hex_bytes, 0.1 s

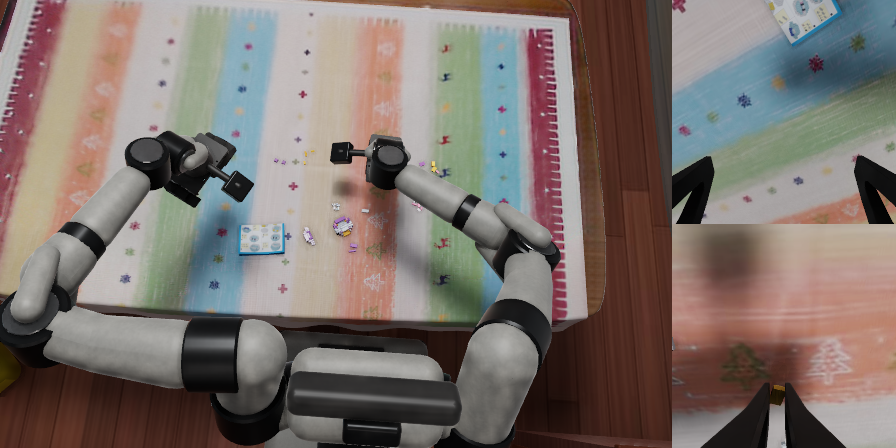R 98 1176 479, -2 100 5, 12 -5 99, 9. L -246 1037 406, 0 100 0, -53 0 -85, 89. Camera 1221, 0 96 29, 100 0 0

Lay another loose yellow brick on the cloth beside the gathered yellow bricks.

8C383581B7F17FC7A1F2F800800800800800800002
